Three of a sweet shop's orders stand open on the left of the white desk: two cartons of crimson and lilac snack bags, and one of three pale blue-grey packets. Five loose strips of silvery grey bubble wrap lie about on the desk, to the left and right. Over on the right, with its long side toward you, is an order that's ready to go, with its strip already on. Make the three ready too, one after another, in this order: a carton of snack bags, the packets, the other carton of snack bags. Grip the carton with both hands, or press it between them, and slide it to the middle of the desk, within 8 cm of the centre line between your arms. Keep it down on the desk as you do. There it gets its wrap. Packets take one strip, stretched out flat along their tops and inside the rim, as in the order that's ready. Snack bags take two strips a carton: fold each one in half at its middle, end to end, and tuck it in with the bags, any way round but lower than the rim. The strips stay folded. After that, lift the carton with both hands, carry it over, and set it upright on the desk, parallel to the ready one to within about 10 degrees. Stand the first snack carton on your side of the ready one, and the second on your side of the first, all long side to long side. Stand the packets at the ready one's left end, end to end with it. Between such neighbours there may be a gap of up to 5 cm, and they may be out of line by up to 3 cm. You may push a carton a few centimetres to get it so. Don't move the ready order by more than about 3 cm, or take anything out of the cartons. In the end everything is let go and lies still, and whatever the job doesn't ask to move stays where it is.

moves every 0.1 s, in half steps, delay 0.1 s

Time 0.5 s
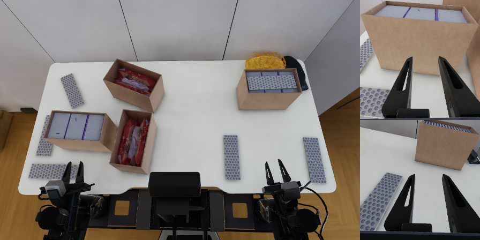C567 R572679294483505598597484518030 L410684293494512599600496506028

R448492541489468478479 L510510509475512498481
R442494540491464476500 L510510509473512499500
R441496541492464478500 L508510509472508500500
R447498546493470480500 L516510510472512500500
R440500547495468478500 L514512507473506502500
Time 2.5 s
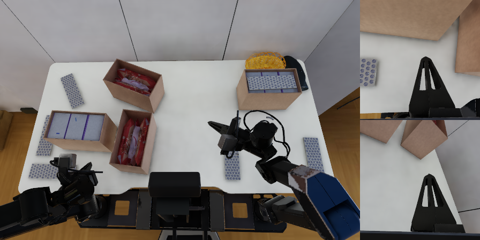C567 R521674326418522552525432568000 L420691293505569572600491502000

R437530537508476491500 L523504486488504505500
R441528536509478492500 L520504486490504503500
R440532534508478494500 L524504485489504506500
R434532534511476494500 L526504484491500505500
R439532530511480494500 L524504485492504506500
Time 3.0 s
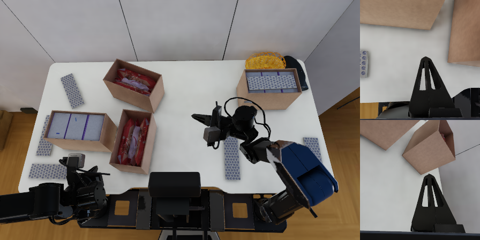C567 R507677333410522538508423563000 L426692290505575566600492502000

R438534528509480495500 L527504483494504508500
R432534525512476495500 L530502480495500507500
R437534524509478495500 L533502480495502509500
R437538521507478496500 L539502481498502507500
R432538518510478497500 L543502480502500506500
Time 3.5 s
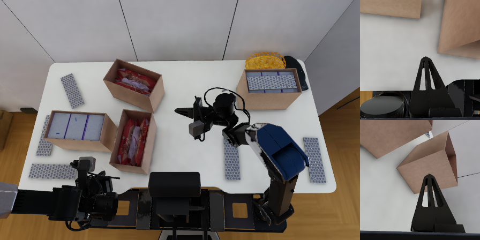C567 R490681340404520521493414550000 L434693286501578562600495504000

R432538518512478498500 L546502480502500509500
R429540515509480498500 L547502484506502508500
R428540513510480500500 L548502489508500504500
R430540509510480500500 L545502491508500504500
R448536507506486498500 L533500493507500502500
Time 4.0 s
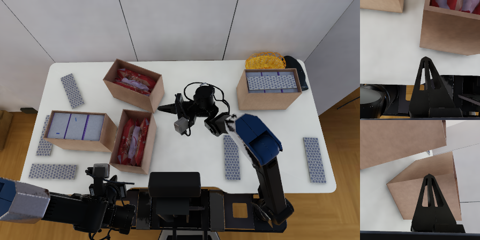C567 R476686344402517508487408537000 L443693282498576565600498506000

R457532505503490497500 L527500495507502502500
R461524504503492500500 L524500498507502502500
R463518502503494500500 L522502498
R472520500502494499500 L517502499504500502500
R477516501 L514500498
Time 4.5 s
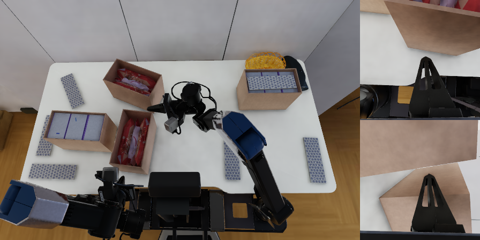C567 R466690345401517502484406531000 L449693282497572569600499506000

R481512503500496500500 L513500500503500500500
R483510501502496499500 L510500500504500499500
R484512500 L510500500
R483510498500496500500 L512500498504502502500
R486510499 L512500498
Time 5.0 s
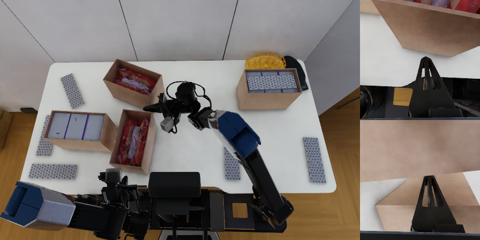C567 R462691346401517499483405528000 L452693282496570571600498507000

R492508499 L506502498
R496508498
R499504498
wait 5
R496502483 L502500512
R494502471500498500500 L501498520
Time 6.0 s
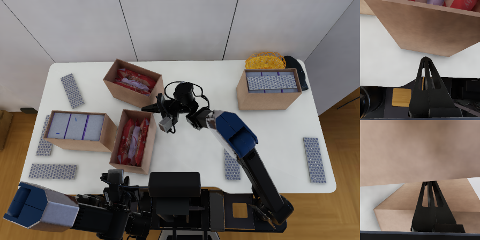C567 R460693345402517498483406528000 L453693282497570572600499506000

R493500467 L501498523
R495492478 L498498517
R497490484501498502500 L499498514
R498490486 L499498514
R498492486 L499498514
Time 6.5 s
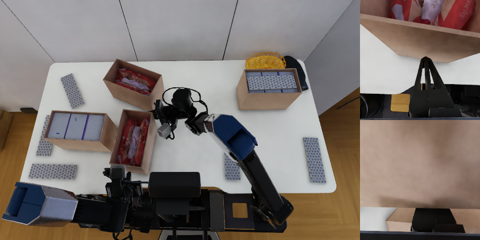C567 R459695339402518496481406528000 L454693286497570572600499505000

R496492483 L497498513502498499500
R495494478 L497498513
R494494477 L497498513
R492494475 L499498511
R490492475498492501500 L499498508
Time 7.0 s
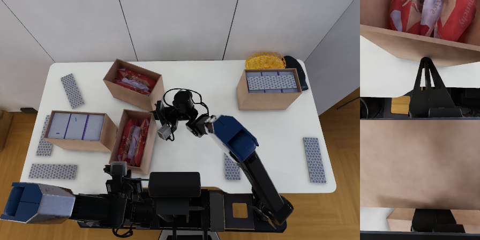C567 R460695340402518500483406528000 L454693287497570571600500505000

R490492475498492501500 L499496508
R490492475498492501500 L499496508
R490492475498492501500 L499496508
R490492475498492501500 L499496508
R490492475498492501500 L499496508
R490492475498492501500 L499498508
R490492475498492501500 L499498508
R490492475498492501500 L499496508
R490492475498492501500 L499496508
R490492475498492501500 L499496508
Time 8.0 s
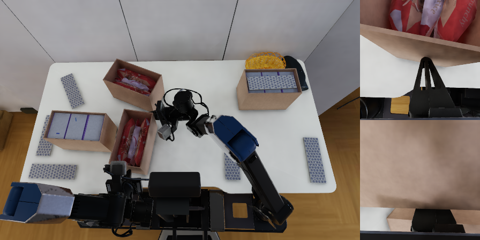C567 R460695340402518500483406528000 L454693287497570571600499505000

R490492475498492501500 L499496508
R505490475497492497500 L509494508503502497500
R519490476496492495500 L518492506503504497500
R539486475496500493500 L525492508503512495500
R553482477496508493500 L523490509505522496500
R558480476495514491500 L516490513505526493500
R555478472498518494500 L507488515504526492500
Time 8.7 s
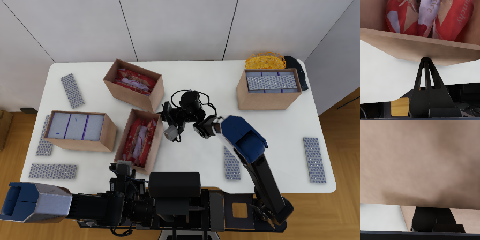C567 R469695339403525505478408533000 L458693288506570571600500492000

R551476471497520497500 L500488518504526492500
R548478470497520497500 L498490520504526492500
R544478469499518498500 L498490523504524492500
R540476467497518500500 L498490523504524492500
R539476465498518501500 L499488524502522490500
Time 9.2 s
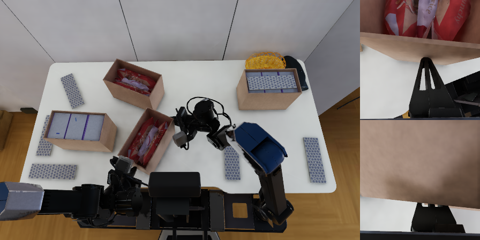C567 R483696337409533526480411541000 L459693290525571566593500464000

R535476463500518500500 L499486527502522490500
R532476463498518501500 L499486530504524492500
R529474463498518501500 L499484530505522491500
R526474463500518503500 L498484533505522491500
R525474461500518503500 L502484534505522491500
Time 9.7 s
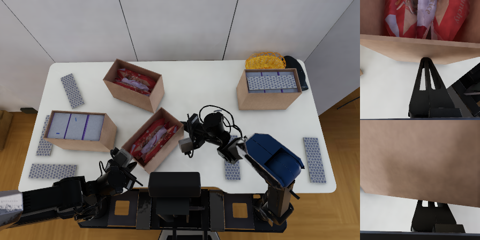C567 R494696333419537545487414549000 L459693294543571556580499440000

R525474461500518503500 L501484538505520491500
R522474461499518506500 L504484539505522493500
R519474461499518506500 L503484541506522495500
R521476462499518506500 L508484540506522495500
R519476463498518504500 L512486542506524495500
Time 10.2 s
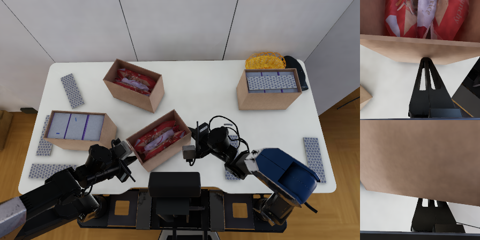C567 R503695327432541561497415553000 L459692299557570543562498421000

R518476462497518505500 L513486541505526496500
R516474460498518507500 L515488543505526496500
R515474462498516507500 L518488540505526496500
R516474463498516510500 L522490539503526497500
R516474463496516511500 L526492538502528496500
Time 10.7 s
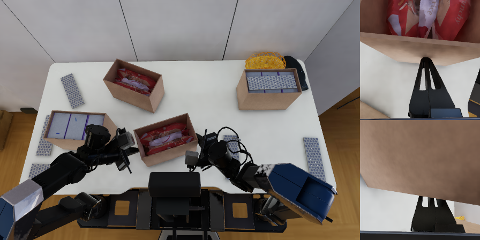C567 R513695320450545574510418557000 L462692307566570527538499408000

R519474466495516512500 L535492536502528496500
R520474468493514511500 L540492532500526497500
R521474475495506512500 L543492524502520496500
R520474483495498512500 L544492515502516496500
R506474492497496513500 L534490506502512496500
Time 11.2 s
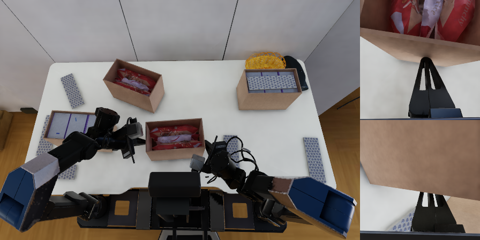C567 R520695315459550576519423561000 L468692313570570516523498403000

R504478499500498510500 L514494501502506496500
R504484502504500507500 L499496498500502497500
R508488504504502505500 L493496498
R508492504 L493498498
R511494501 L489498499
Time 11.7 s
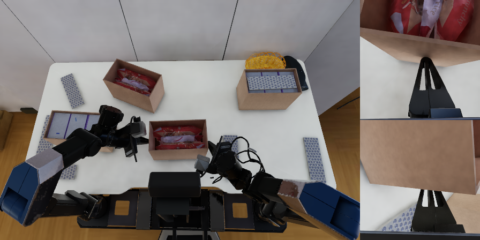C567 R522693314457550575521424562000 L470692314571569513520498402000

R516494500 L484498500
R520494502 L482498500
R520494502 L482498500
R515494503 L486498499
R508494504 L492498496
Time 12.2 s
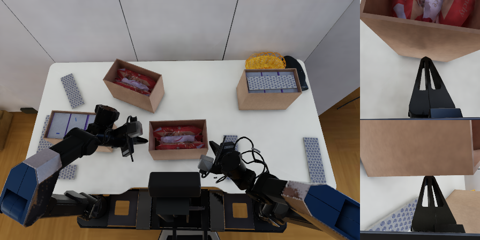C567 R525693314457550575521424562000 L467692314571569513519498402000

R505494503 L496498498
R504496502 L497498497
R503496500 L497498497
R503496500 L497498497
R501496502
hold
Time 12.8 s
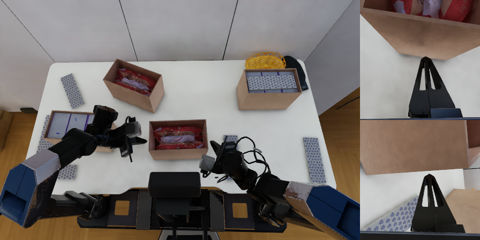C567 R526693314457549576522424561000 L466692313571569513520498402000

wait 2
R527502504494506505540 L478480508503492500540
R550506508488510507540 L457460515504486502540
R545504507492510506540 L464460517506488501540
R549502506492514506540 L461458519507486499540
R556506505486514509537 L453456518506482498536
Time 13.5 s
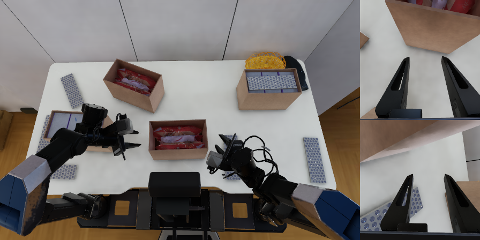C567 R533693315458551575527428564050 L460687315569570519526500404051

R568506506486518511523 L444446523507478496521
R548500507494514508508 L462462516507486499506
R548502504494514505500 L459468516506484501500
R554506502489516506500 L447466515504482499500
R565508503488520507500 L434456521507476499500
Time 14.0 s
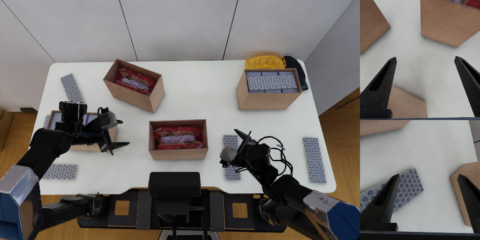C567 R545695317463555575539436567080 L449679318567568530539502408079

R544504503492514506500 L456470516506484501500
R544504503494514505500 L453476513506482501500
R551506499491516508500 L442476512503478500500
R564508499489520509500 L428468516506474501500
R544504500494516505500 L452478514506482501500
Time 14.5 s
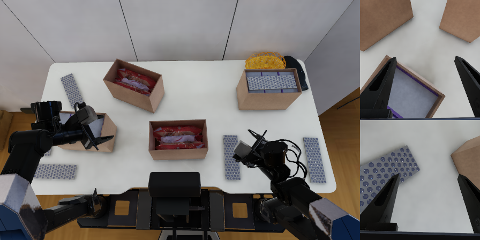C567 R556696317468559574551445566080 L435672321560567543554506416079

R544504500495518504500 L449484511503480500500
R549506496492518506500 L436484511501478502500
R560508497491522508500 L422480515503472503500
R561508496491522508500 L422484515503472500500
R560506494491522508500 L421490514502472499500
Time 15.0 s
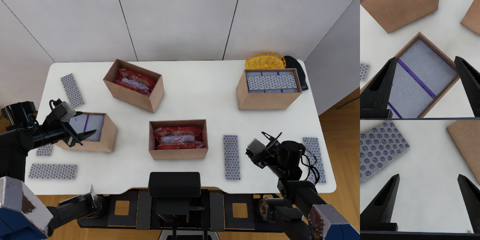C567 R568698316475563574562452562080 L421667323550566556568509427079

R562506493491524508500 L418492511500470500500
R540502495494516505500 L447494508500482500500
R539504494494516505500 L447496508500484500500
R545506491492518506500 L434498508499480498500
R558508488491522508500 L418498508500474497500
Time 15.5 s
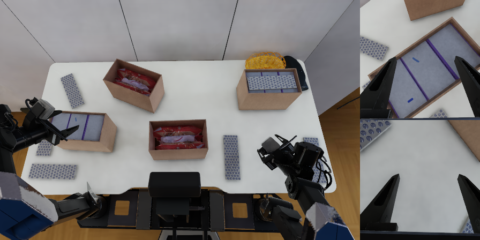C567 R579699314483566573573458554080 L405665325540566564580510441079

R539506494492516506500 L445500506500482497500
R540508492494518508500 L446502503499482498500
R547508487492518509500 L434504502500480497500
R558510483491522510500 L419506502500476497500
R541508490494516508500 L444506502499484498500
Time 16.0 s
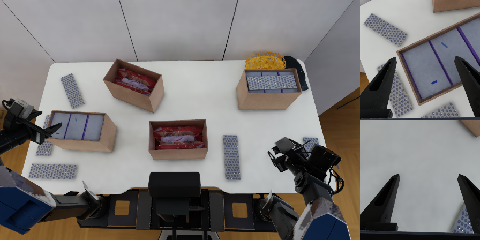C567 R590700312489568572582464546080 L390665325529565571589508456079

R539510488494516508500 L445508499502486499500
R546508483493518511500 L433512498503482497500
R557510478492524512500 L417520497500478497500
R541508487495516509500 L445516499500486497500
R540508485495516509500 L451522497500486497500
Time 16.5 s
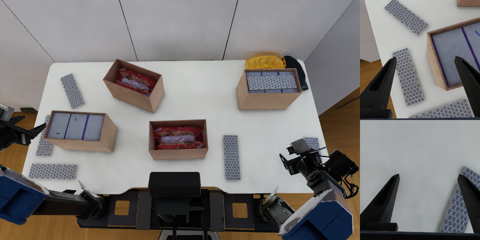C567 R601701308496571571589471535080 L375668324520564574595506469079

R547508479495518512500 L444534492499484496500
R556510474496522514500 L434544487499480496500
R540510482496516511500 L455534493498488494500
R537510479496514511500 L471544493496490495500
R545508476497516513500 L472558492496488495500
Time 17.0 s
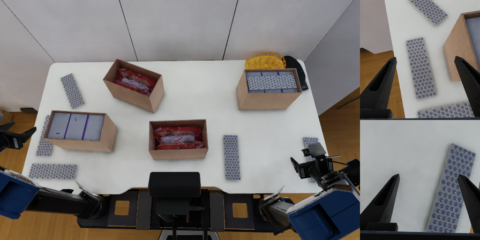C567 R612702303500572569595478523080 L364675323512563577598505480079

R555510470497522515500 L473574486495486494500
R536510481499516511500 L481552490496492495500
R532510482500514513500 L494554492495492497500
R533510480502514514500 L496562493493490498500
R538510477501516517500 L505570491492492496500
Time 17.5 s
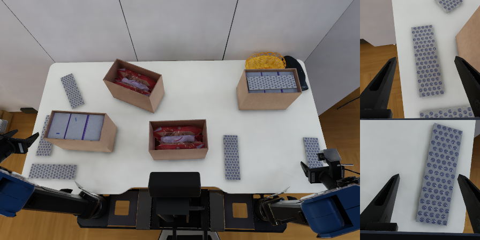C567 R621703298503572569598485511080 L360688320507565575599502488079

R529510481502514514500 L505554493495494497500
R518510487502510512500 L503544497496494498500
R509510492502508512500 L502540499494494499500
R506508495502506512500 L504534499494494499500
R506506498502506509500 L506528501496496498500
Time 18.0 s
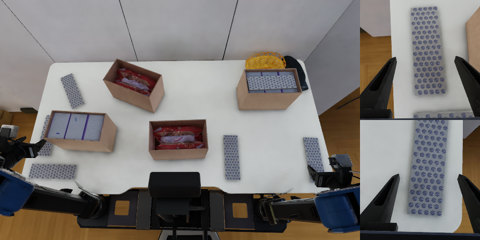C567 R626705295504572570600493503080 L360699319503568573600501495079

R504504499502504509500 L504522502
R503504497501504507500 L501520502499496498500
R503504497501504507500 L501522502
R503504497502504506500 L503520500497498500500
R503504497502504506500 L503520500496498498500
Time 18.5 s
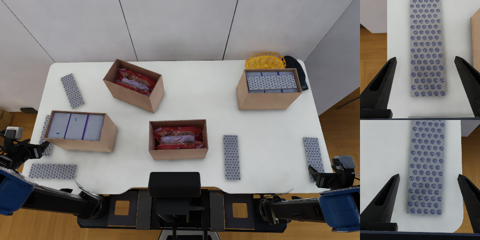C567 R627705294503571570600497499080 L361703318501569572600501498079

R502504499 L501514502
L500508503
L500504503
L498504501
L498504501
L498504501
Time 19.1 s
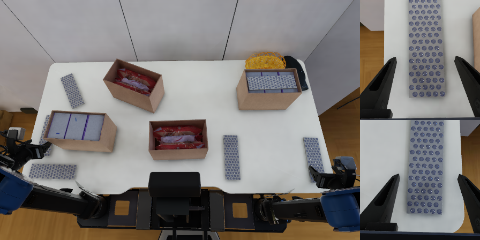C567 R627706294503571571600498498080 L361705318501570571600500498079

hold
hold
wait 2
R498514501 L501512502
R498524501 L503522503
R496528501500502503500 L506528501
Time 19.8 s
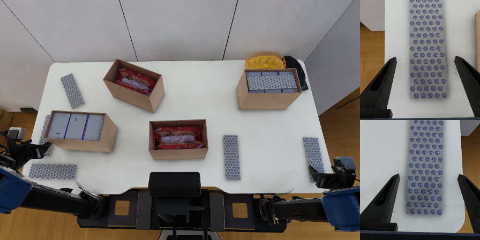C567 R627707294503570571600499498080 L361707319501570571600500499079

R496524501 L506524501
R496520501 L504518499
R496514501 L503510500
R496514501 L502510499
R497516500 L500512500
